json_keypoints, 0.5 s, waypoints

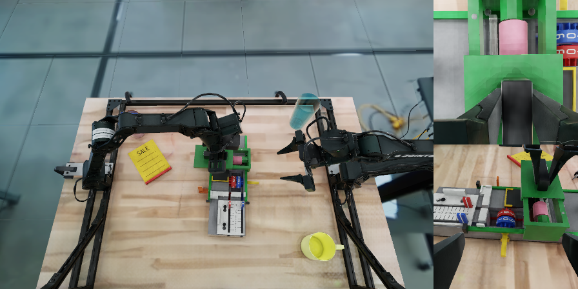R 5 -197 194, -1 85 -53, 100 2 0, 81. L 74 -7 116, -2 -30 -95, -100 5 0, 22. Camera -262 10 937, 42 0 -91, 0 -100 -1
{"right": {"points": [6.7, -298.6, 257.4, -45.4, -197.5, 194.1, 55.3, -195.8, 194.2]}, "left": {"points": [76.1, 29.3, 230.3, 53.0, -5.8, 116.0, 94.9, -7.9, 115.8]}}

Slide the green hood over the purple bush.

{"right": {"points": [6.6, -298.5, 257.5, -45.6, -197.4, 194.3, 55.2, -195.6, 194.3]}, "left": {"points": [74.2, 20.4, 230.0, 63.3, -16.2, 115.8, 83.3, -17.0, 115.9]}}
